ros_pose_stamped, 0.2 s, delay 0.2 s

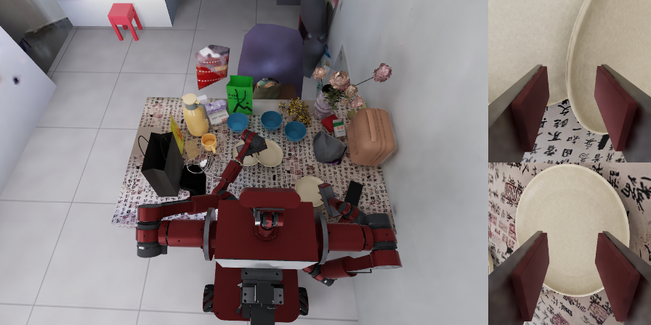R 291 -334 103, 50 4 -86, -80 -36 -48, 33. L 551 25 84, 18 -18 -97, 27 -94 22, 33. Camera -169 49 1375, 46 3 -89, 3 -100 -2
right_pose: {position: {x: 0.2914, y: -0.3342, z: 0.1032}, orientation: {x: -0.800, y: 0.541, z: -0.202, w: 0.163}}
right_gripper: {position: 0.0330}
left_pose: {position: {x: 0.5514, y: 0.0254, z: 0.0839}, orientation: {x: 0.981, y: 0.146, z: 0.076, w: 0.101}}
left_gripper: {position: 0.0325}

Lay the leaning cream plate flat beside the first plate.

right_pose: {position: {x: 0.2896, y: -0.3352, z: 0.1015}, orientation: {x: -0.801, y: 0.540, z: -0.202, w: 0.162}}
right_gripper: {position: 0.0333}
left_pose: {position: {x: 0.5553, y: 0.0227, z: 0.0691}, orientation: {x: 0.981, y: 0.146, z: 0.076, w: 0.105}}
left_gripper: {position: 0.0172}
